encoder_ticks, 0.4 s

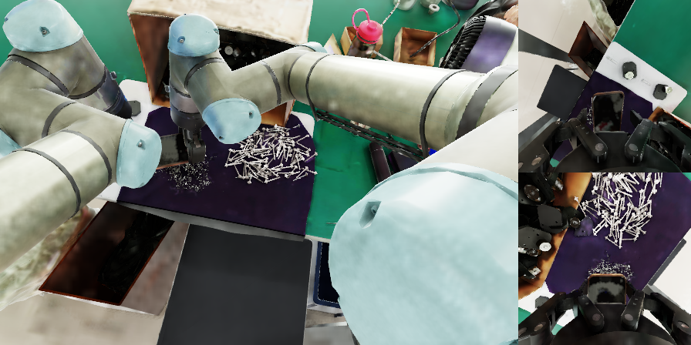R joints 111 -69 105 -129 -82 -79, 479 55 81, -3 14 -99, -99 -17 0, 79. L joints 60 -87 120 -128 -96 50, 461 156 137, 3 -13 -99, 99 17 0, 88. Camera 81 19 747, 42 -15 -90, -18 -98 8
3306,1262,3247,583,1113,1152,79,2729,1055,3409,596,950,2622,88

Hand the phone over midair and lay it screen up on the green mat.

3306,1262,3248,583,1114,1152,38,2723,1107,3445,508,951,2615,87
